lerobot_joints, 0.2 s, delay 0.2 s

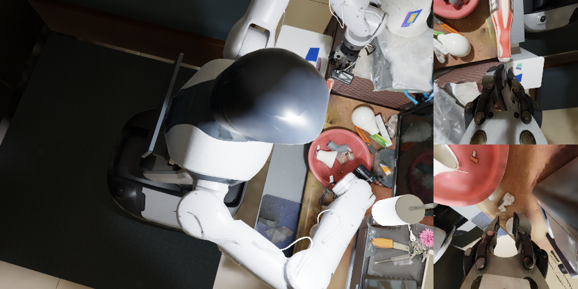R joints 20 -69 -28 -93 7 14 60, 440 -57 124, 18 6 -98, 83 -54 12, 27. L joints 99 42 -77 -110 58 -49 18, 307 376 209, -4 -25 -97, -99 17 0, 6. Camera 51 -291 1393, -7 24 -97, 97 26 0
{"right_j1.pos": 19.7, "right_j2.pos": -69.4, "right_j3.pos": -28.1, "right_j4.pos": -92.9, "right_j5.pos": 7.2, "right_j6.pos": 13.8, "right_j7.pos": 59.8, "right_grip.pos": 23, "left_j1.pos": 98.6, "left_j2.pos": 41.6, "left_j3.pos": -77.4, "left_j4.pos": -110.3, "left_j5.pos": 57.6, "left_j6.pos": -49.0, "left_j7.pos": 18.3, "left_grip.pos": 5}

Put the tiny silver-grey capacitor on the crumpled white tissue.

{"right_j1.pos": 8.1, "right_j2.pos": -91.7, "right_j3.pos": -18.0, "right_j4.pos": -66.6, "right_j5.pos": 13.8, "right_j6.pos": 39.3, "right_j7.pos": 66.1, "right_grip.pos": 19, "left_j1.pos": 98.6, "left_j2.pos": 41.6, "left_j3.pos": -77.4, "left_j4.pos": -110.3, "left_j5.pos": 57.6, "left_j6.pos": -49.0, "left_j7.pos": 18.3, "left_grip.pos": 0}
